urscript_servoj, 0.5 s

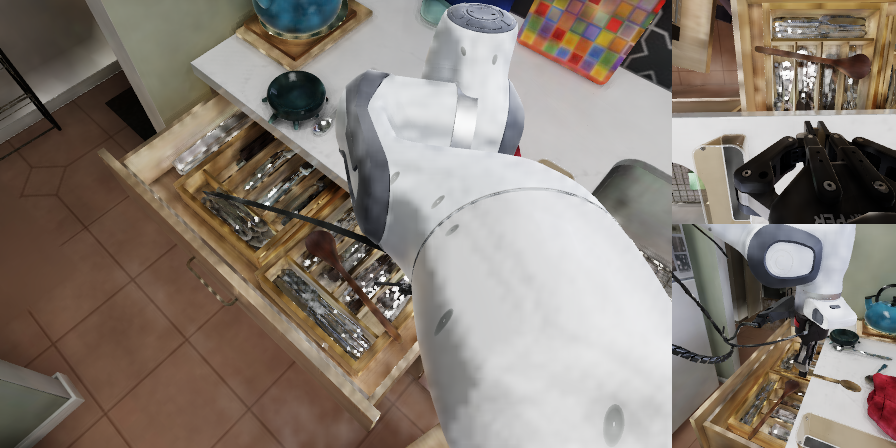R joints -9 1 -28 -120 5 119 35, 437 -316 321, -1 6 -100, 97 26 1, 11. Camera 167 -13 952, 43 -24 -87, -51 -86 -2
servoj([-0.1537, 0.0176, -0.4966, -2.0954, 0.0811, 2.0837, 0.6126])
rq_move(222)

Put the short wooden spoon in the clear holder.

servoj([-0.2459, 0.0480, -0.5802, -2.0064, 0.1023, 1.9791, 0.4110])
rq_move(255)
